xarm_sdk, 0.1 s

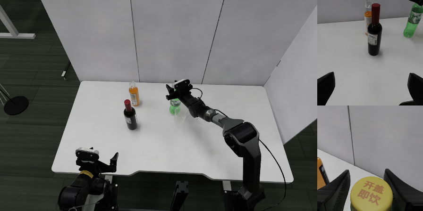R 508 17 213, 81 54 -23, 55 -83 0, 44. L 109 279 249, 85 -13 -52, -15 -99 1, 99. Camera -179 37 1024, 56 4 -82, 6 -100 -1
right.set_servo_cartesian([508.4, 17.3, 212.8, 179.5, -76.6, 34.0])
right.set_gripper_position(379)
left.set_servo_cartesian([108.6, 279.4, 248.7, 179.2, -58.8, -7.7])
left.set_gripper_position(850)

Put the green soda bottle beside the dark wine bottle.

right.set_servo_cartesian([508.7, 11.3, 216.5, 180.1, -77.0, 32.5])
right.set_gripper_position(533)
left.set_servo_cartesian([108.6, 279.3, 248.7, 179.1, -58.8, -7.6])
